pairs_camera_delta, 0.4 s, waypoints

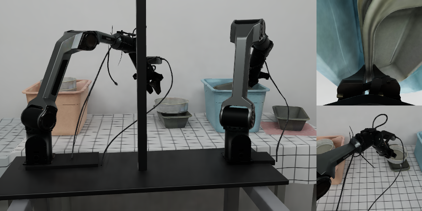R 373 -76 1519, -10 69 71, -99 -7 -7, 9. L -15 -62 1474, 38 75 54, -76 -8 65, 35. Camera 414, 0 -98 -22

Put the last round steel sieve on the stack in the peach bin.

R: position x=-4 y=+10 z=-1 rotation rx=-1.3 ry=-0.2 rz=+0.9 grip=-9 | L: position x=+90 y=+11 z=+19 rotation rx=+9.3 ry=+6.5 rz=-4.1 grip=+1
